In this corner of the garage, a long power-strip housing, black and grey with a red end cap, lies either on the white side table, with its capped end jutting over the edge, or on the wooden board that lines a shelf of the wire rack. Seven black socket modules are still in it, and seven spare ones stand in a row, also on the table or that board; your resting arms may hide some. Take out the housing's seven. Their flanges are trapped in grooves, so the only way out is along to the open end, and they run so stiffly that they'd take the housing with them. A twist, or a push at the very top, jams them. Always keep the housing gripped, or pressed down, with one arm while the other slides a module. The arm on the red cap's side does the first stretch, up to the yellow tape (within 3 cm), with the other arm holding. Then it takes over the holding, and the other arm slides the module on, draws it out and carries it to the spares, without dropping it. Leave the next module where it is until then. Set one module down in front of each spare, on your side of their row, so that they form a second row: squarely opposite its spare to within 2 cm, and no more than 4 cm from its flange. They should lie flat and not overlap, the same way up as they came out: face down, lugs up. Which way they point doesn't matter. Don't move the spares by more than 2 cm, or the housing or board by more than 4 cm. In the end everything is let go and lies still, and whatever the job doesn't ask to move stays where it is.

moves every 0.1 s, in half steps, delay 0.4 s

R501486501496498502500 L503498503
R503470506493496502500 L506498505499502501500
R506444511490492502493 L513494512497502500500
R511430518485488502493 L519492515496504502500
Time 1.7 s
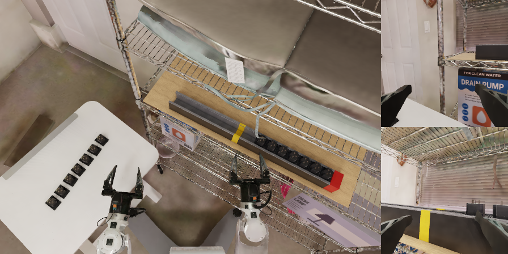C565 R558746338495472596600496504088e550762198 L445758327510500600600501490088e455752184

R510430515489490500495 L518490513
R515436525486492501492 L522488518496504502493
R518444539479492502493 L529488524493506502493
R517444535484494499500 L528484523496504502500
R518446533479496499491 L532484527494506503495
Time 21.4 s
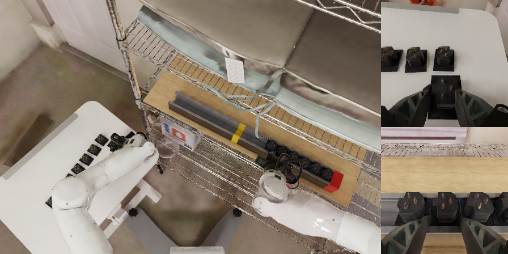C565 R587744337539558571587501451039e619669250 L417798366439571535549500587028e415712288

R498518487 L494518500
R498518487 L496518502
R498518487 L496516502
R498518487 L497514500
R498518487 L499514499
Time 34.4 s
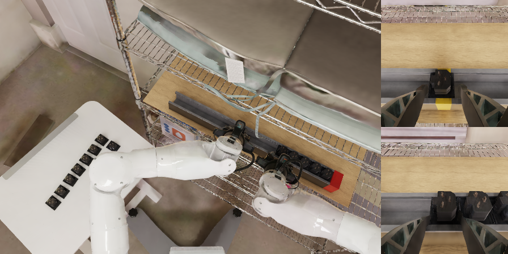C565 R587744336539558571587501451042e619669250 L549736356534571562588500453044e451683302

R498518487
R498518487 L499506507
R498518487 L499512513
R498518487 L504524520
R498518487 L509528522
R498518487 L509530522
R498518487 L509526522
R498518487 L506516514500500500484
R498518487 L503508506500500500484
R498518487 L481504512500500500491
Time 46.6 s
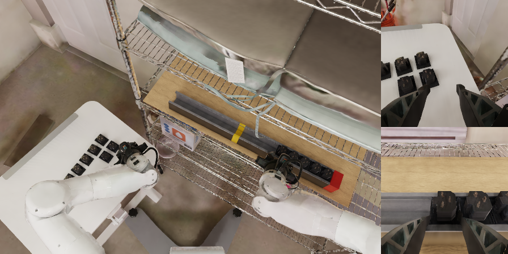C565 R587744336539558571587501451042e616664250 L439776357459564565582494557039e406694282

R500502494 L558462510506526503500e509474505
R500500497 L558460510506526503500
R500496500 L558462510507526501500
R500492500 L558462510506526503505
R499490499 L561460510506528503505
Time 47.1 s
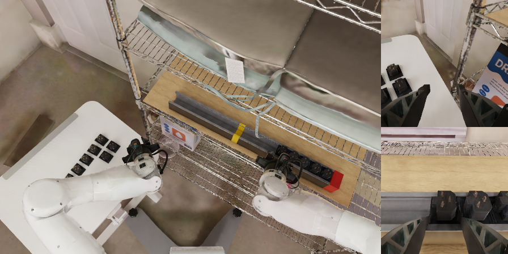C565 R587744336539560570587500451042e616663250 L453767360474559577593493537039e407689282

R499490499 L558460510507526501500
R498490496496500502500 L557460509506524503500
R497488494 L560458512506526503500
R499484499497500503500 L560460512507526501500
R499486499 L556462511507526501500e499498499
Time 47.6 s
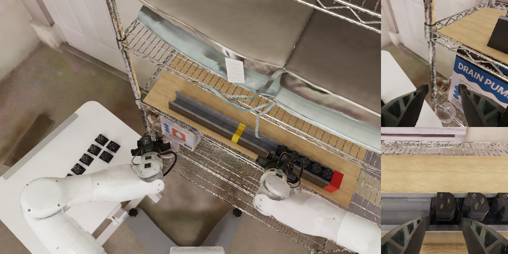C565 R587742336539561569587500451042e616663248 L468757363493554584599493514044e408686282

R499486501497500503500 L560460509506528503500e500500500
R500488500 L554462509506524503500
R500490503497500503500 L556462513509524502500
R499494501494500503500 L561460516509528502500
R499494501 L550468514506524503500
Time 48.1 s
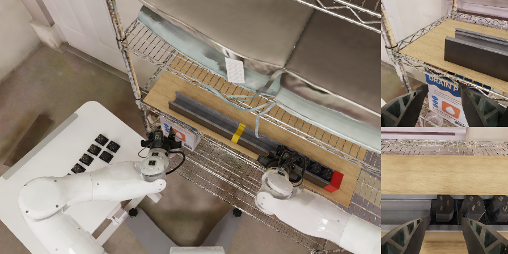C565 R587739335538564567587500451042e617663246 L483747365512550586599494489044e409683282

R499494501497500503500 L549476521506522503500
R499496501 L558484529506524503500
R499494504497500503500 L548488528506518503500e516510518
R497496503 L535506530504514501500e516520521
R499494504497500503500 L534520531503512500500
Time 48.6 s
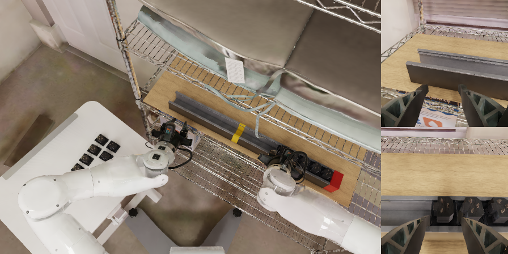C565 R587738335536567564587499451042e617663244 L497739368531545584594497467044e411682284

R499496501 L528522531501510501500
R499496504 L521518525501508501500
L508520512
R499500501499500501500 L500524503
L499524499
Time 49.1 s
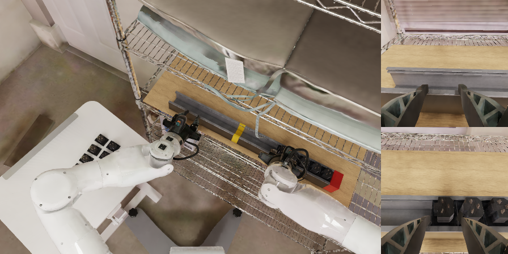C565 R587737335535569563587500451042e617663244 L508740376542542580589499454044e415684288

L499520499
R499498501 L500518500
R499498501499500501500 L499522499
L498528496
L497530494
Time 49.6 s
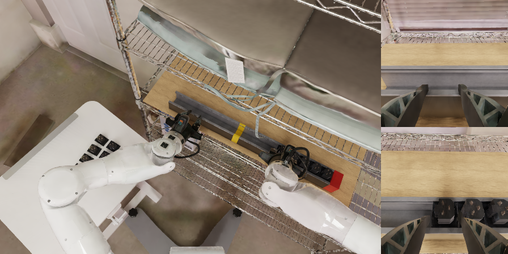C565 R586737336535570562587500451042e617663244 L509744377544541580588500452044e417686290

L495530493494500503500e499516501
L495528493494500503500e499514501
L495528493493500505500
L494528492493500505500
L494528492493500505500
